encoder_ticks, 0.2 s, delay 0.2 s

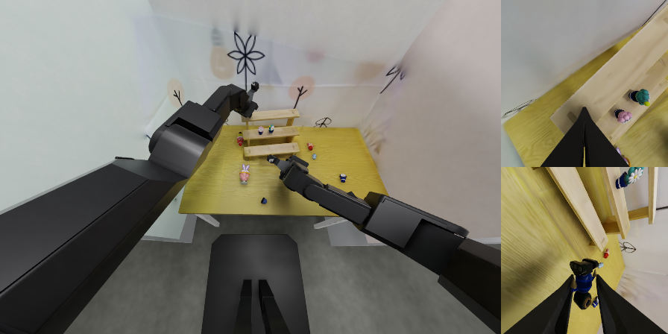R joints -21 29 62 -99 9 -8 73, 521 -147 127, 68 -18 -71, 57 -46 68, 33. L joints 57 3 -28 27 18 -22 -50, 779 27 179, 41 -31 -86, -61 -79 -1, 0. Torso joints 20. Base. Camera 219 26 642, 50 0 -87, 0 -100 0
1804,2382,2750,923,2156,1956,2879,33,2697,2082,1731,2355,2251,1792,1480,0,20,0,0,2048

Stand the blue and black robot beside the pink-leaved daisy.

1631,2368,2893,958,2245,2243,2796,0,2685,2079,1731,2350,2252,1793,1473,0,20,0,0,2048
